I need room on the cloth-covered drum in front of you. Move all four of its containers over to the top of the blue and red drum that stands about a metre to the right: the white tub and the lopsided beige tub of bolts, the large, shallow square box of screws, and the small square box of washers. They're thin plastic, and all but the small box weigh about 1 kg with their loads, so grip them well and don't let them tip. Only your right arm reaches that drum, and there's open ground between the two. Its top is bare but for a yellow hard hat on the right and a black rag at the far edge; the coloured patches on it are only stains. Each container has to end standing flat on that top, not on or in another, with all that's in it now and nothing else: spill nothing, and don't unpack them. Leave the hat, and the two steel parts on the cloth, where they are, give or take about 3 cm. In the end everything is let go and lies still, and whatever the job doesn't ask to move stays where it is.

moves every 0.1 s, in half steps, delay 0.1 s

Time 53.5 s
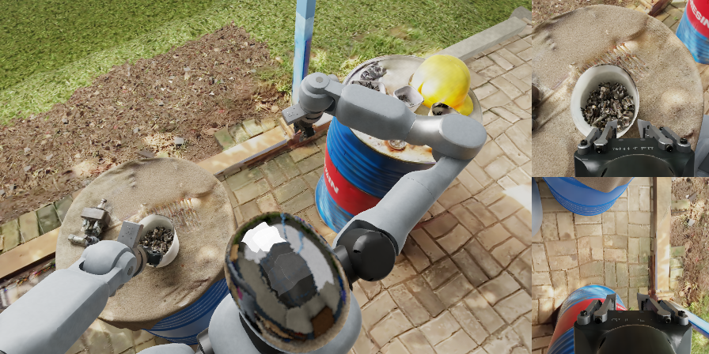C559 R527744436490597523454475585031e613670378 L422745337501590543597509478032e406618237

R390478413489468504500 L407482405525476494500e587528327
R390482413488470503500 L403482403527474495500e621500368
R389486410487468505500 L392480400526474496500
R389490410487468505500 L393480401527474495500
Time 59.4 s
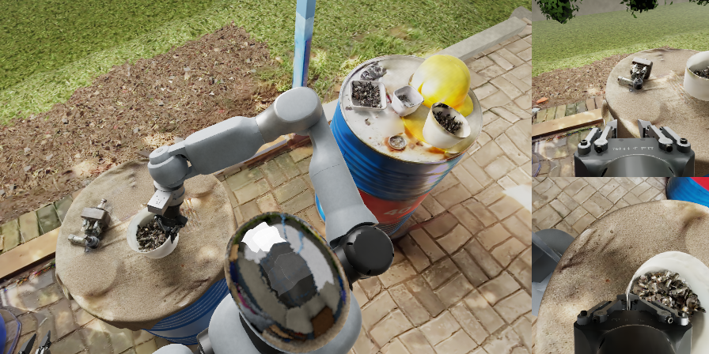C559 R429758349484593467404494529004e525664397 L365734284479559578597501525032e438627192

hold
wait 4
R507488510502502501496
R514476517504502500496
R535464540506506501496
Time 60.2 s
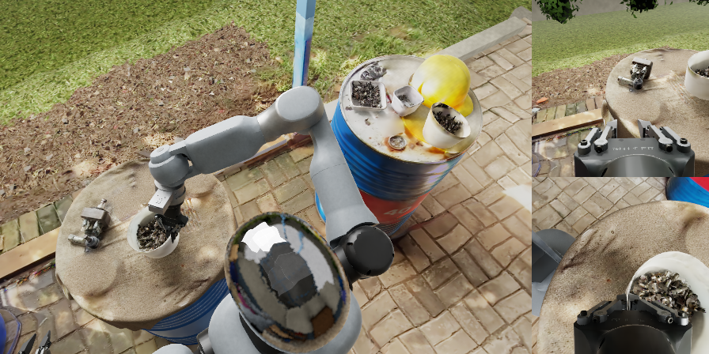C559 R430757349484593467405493529004e528663397 L365734284479559578597501525032e438627192

R551458556507508503496
R576468585506518501496
R591480599504526500496
R605494607501530498496
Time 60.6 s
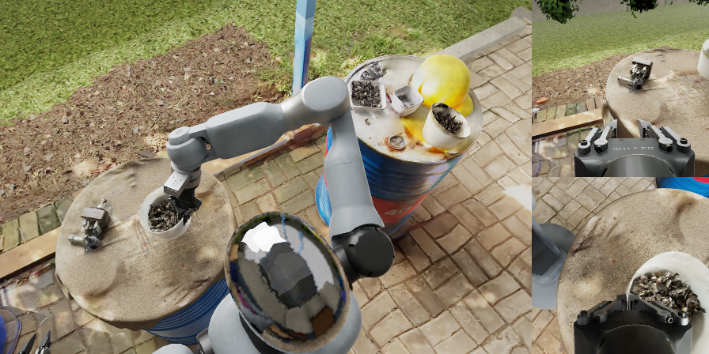C559 R442749362479594472408490537004e543658399 L365734284479559578597501525032e438627192

R607498603501530498496
R608502602501532498496
R610502601500532500496
R615504596500532500496e625504467
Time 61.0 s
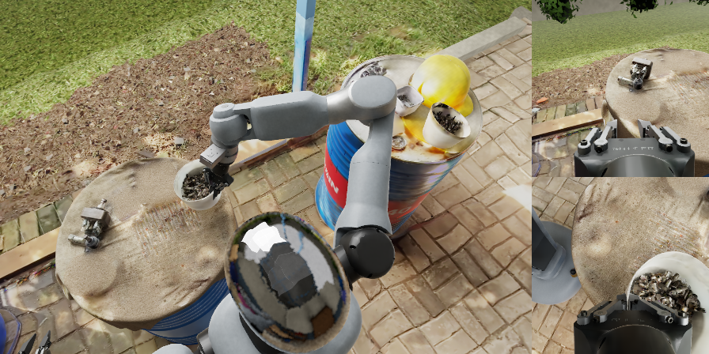C559 R463748383474594478418491556004e570659398 L365734284479559578597501525032e438627192

R616504592501532498496e617506461
R616502588501532498496
R619502587500532500496
R622504584500534500496
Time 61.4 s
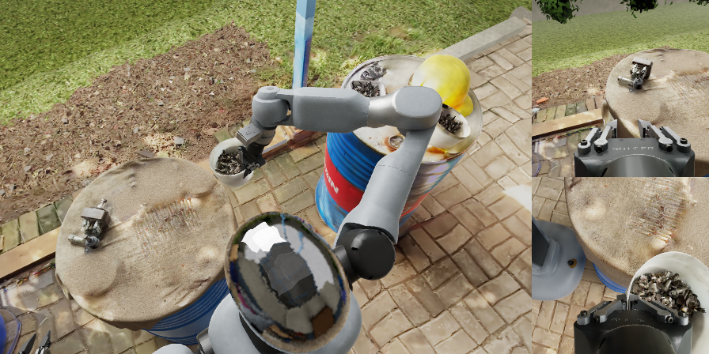C559 R486748402470594484433491573004e594662390 L365734284479559578597501525032e438627192

R623506582500534500496
R625504579500534500496
R625504577500532500496
R628506571500532500496
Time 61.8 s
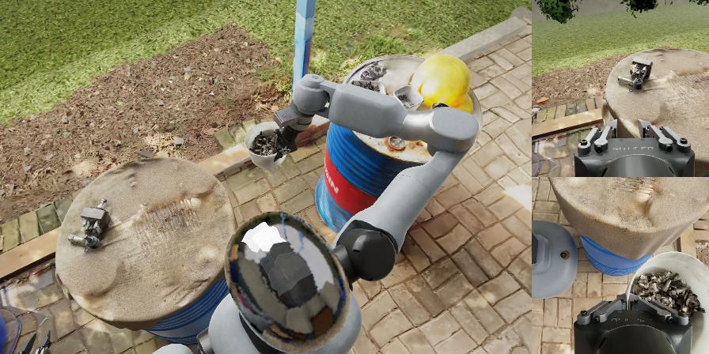C559 R512748418467594492451491587004e612670378 L365734284479559578597501525032e438627192

R631506570500534500496
R633506565498534499496
R632506562500532500496
R634508559500532500496
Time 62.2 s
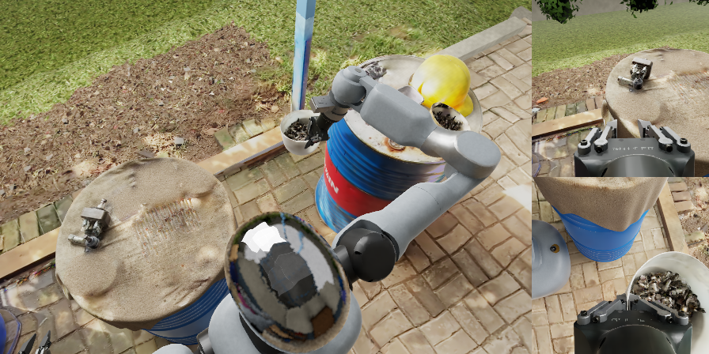C559 R538749431467594499472491595004e624679367 L365734284479559578597501525032e438627192

R635506557499532502496
R635504555499532502496
R639504552500532500496
R640506546500530500496
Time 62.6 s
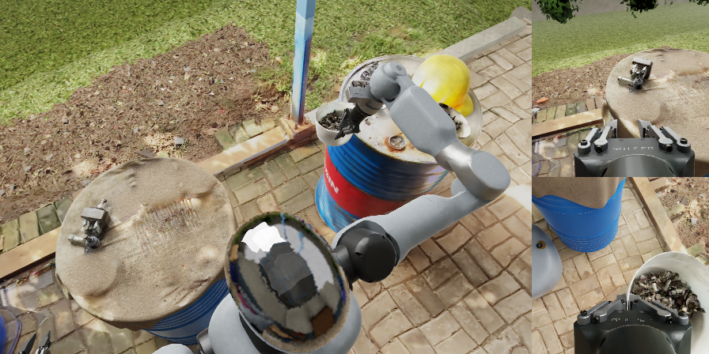C559 R566751442467594506493491599004e630687358 L365734284479559578597501525032e438627192

R639506543500530500496
R642508540500532500496
R643510539500530500496
R630520533500526500496
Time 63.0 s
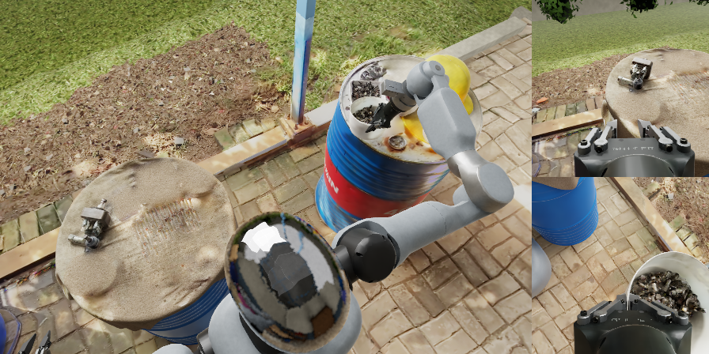C559 R595753450469594513513491599004e632691353 L365734284479559578597501525032e438627192

R617530529500524500496
R587548522501518498496
R563560516499512497496
R530554507e499478508
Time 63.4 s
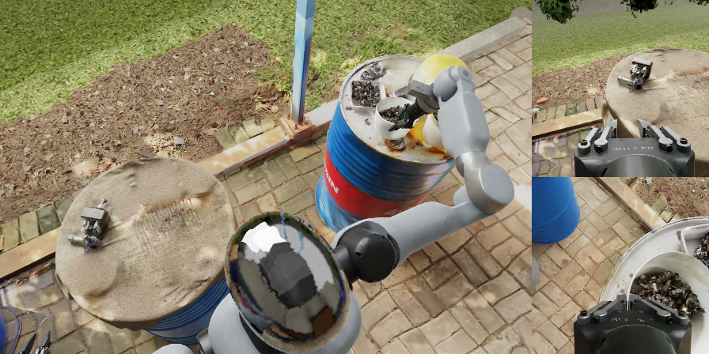C559 R616760455470594518527491596004e632691353 L365734284479559578597501525032e438627192

R518544504e499478508
R505532502
R503526503
R501516503
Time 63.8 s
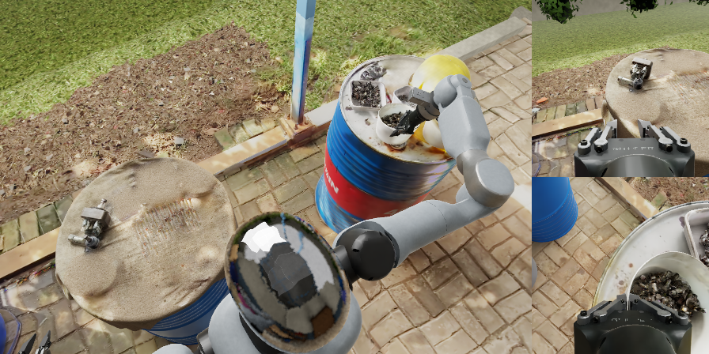C559 R619768455470594518529491595004e632689353 L365734284479559578597501525032e438627192

R501508503
R500502504
R500502504
R500502504
R498502504
hold
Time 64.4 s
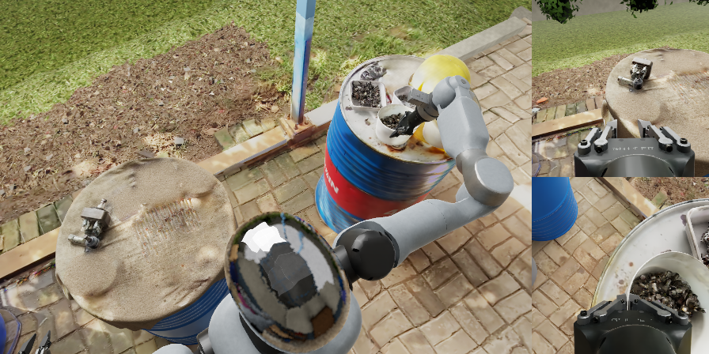C559 R619769456471594518529491595004e631688354 L365734284479559578597501525032e438627192

hold
hold
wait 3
R501502498500500500532
R501502498500500500532
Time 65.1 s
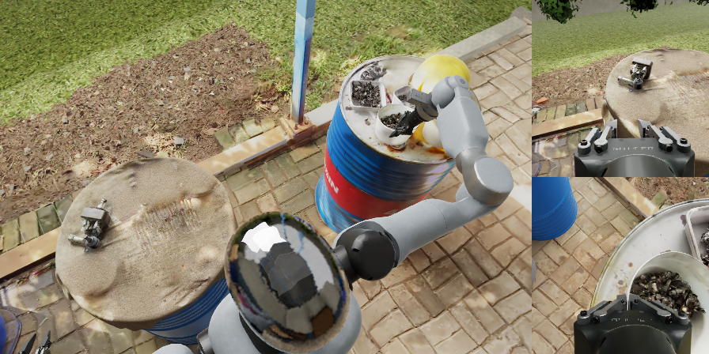C559 R618769456471594518529491595007e631688354 L365734284479559578597501525032e438627192

R502502496500500500525
R504504495498500499508
R504504495
R504504495
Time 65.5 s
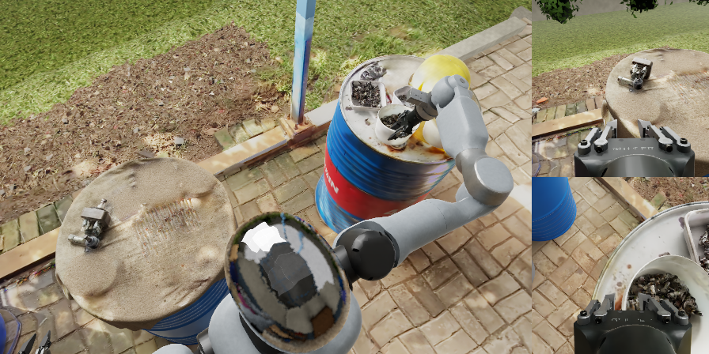C559 R618768457471594518528490595035e631688354 L365734284479559578597501525032e438627192

R504504495
R502504496
R505490494
R508476493
R512446492
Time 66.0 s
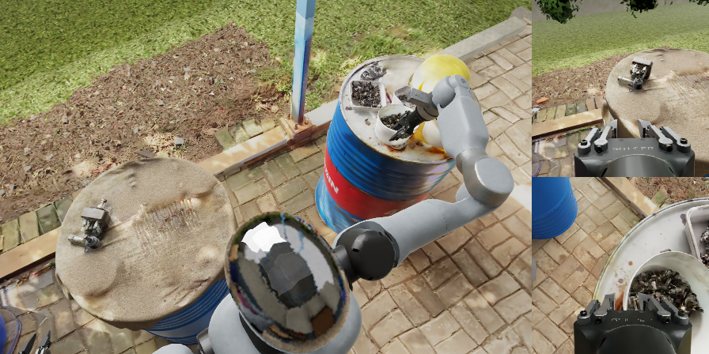C559 R620768455472594517528491595035e632688354 L365734284479559578597501525032e438627192

R518426490
R519400491503510503500
R520386489503518503500
R512394492504520502500
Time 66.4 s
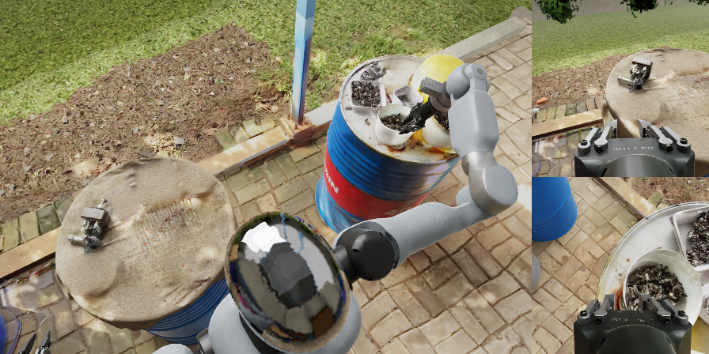C559 R624752453472594519533491594035e633689351 L365734284479559578597501525032e438627192

R515404487499524497500e512430475
R509424491499520497500e506444481
R505448494498514499500
R502478496498506499500
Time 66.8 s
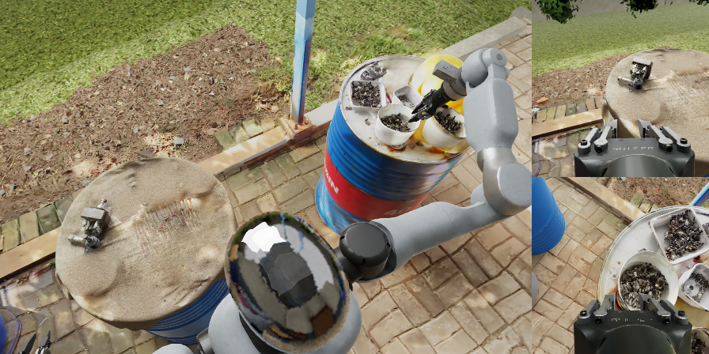C559 R626736452475594524546490588035e635680347 L365734284479559578597501525032e438627192

R499494497
R496500498
hold
hold
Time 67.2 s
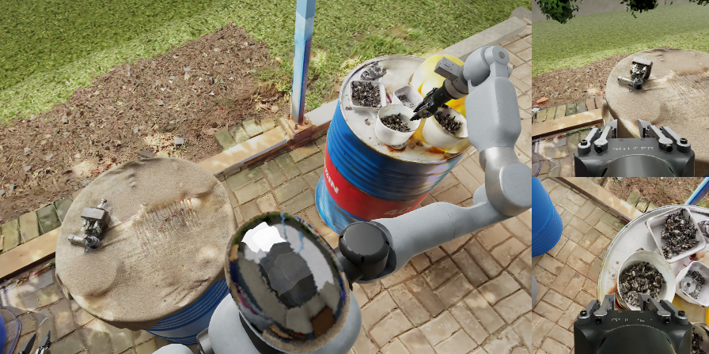C559 R627734452476594524548490587035e635678346 L365734284479559578597501525032e438627192

hold
hold
hold
hold
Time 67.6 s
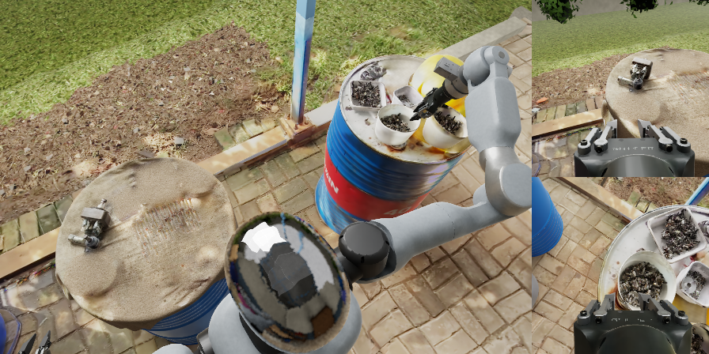C559 R627734451476594524548490587035e635678346 L365734284479559578597501525032e438627192

hold
hold
hold
hold
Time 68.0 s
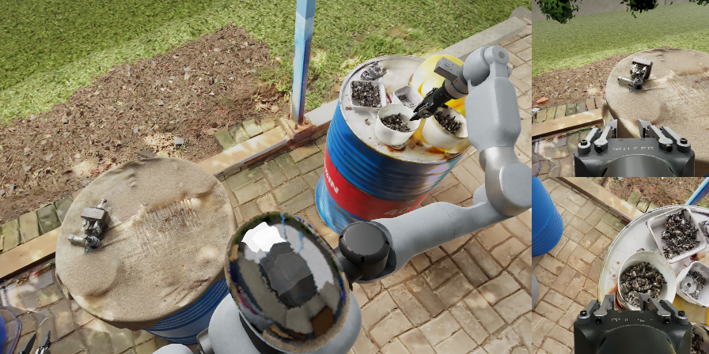C559 R627734451476594524548490587035e635678346 L365734284479559578597501525032e438627192

hold
hold
hold
hold
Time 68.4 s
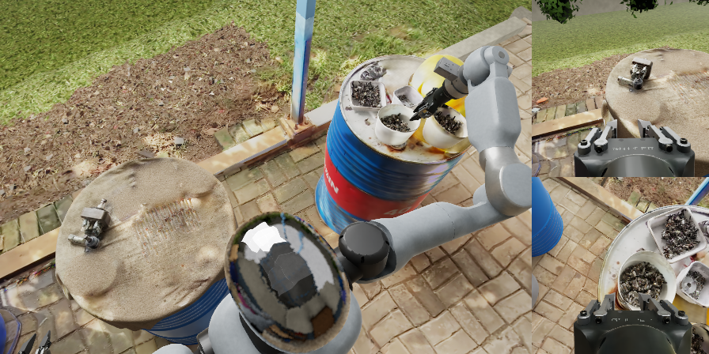C559 R627734451476594524548490587035e635678346 L365734284479559578597501525032e438627192

done
